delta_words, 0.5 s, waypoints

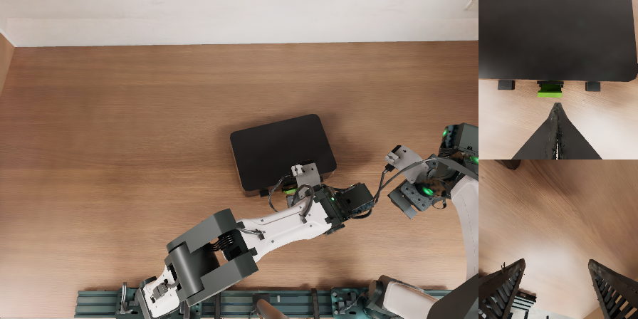R 387 767 214, 6 98 18, 76 -16 63, 94. L 139 821 214, -9 87 48, 97 -4 24, 0. Camera 886, -2 93 35, 100 2 0

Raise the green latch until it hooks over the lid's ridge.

R right 0 tipaway 0 open 1 L left 18 down 14 away 30 tipnear 2 cw 1 tipleft 3
